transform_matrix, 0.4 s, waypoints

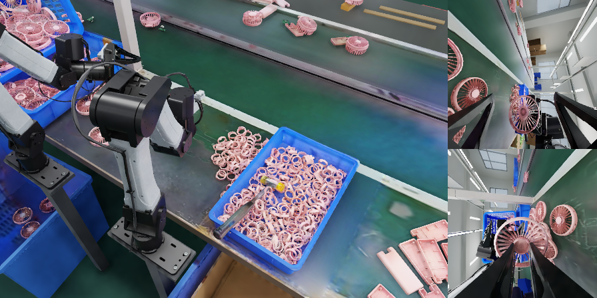R 318 11 135, 46 87 -16, 1 -19 -98, 25. L 356 132 156, 72 -67 -20, 6 -23 97, 97. Camera -215 -559 775, 55 36 -75, 55 -84 0
right matrix: 0.889 0.007 0.457 0.318 -0.448 -0.188 0.874 0.011 0.092 -0.982 -0.165 0.135; gripper: 0.025
left matrix: 0.693 0.061 0.719 0.356 0.711 -0.228 -0.666 0.132 0.123 0.972 -0.201 0.156; gripper: 0.097

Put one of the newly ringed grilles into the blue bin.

right matrix: 0.914 0.158 0.374 0.307 -0.372 -0.043 0.927 0.012 0.163 -0.986 0.019 0.168; gripper: 0.014
left matrix: 0.790 0.029 0.612 0.357 0.613 -0.036 -0.790 0.093 -0.001 0.999 -0.046 0.165; gripper: 0.098
